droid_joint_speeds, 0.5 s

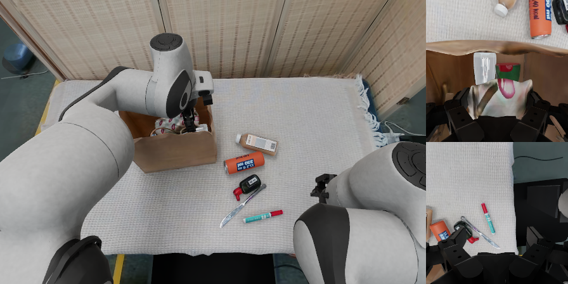R joints -1 -41 -1 -153 -1 112 46, 329 -265 317, -1 0 -100, -100 4 1, 85. L joints -18 23 4 -100 -6 125 22, 638 70 215, 2 -6 -100, -98 -21 -1, 76. Camera 224 -29 908, 43 3 -90, 5 -100 -1

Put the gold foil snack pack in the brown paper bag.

[0.00, 0.00, 0.00, 0.00, 0.00, 0.00, 0.00, 0.00, 0.04, 0.11, -0.01, -0.12, -0.03, 0.22, 0.08, 0.11]
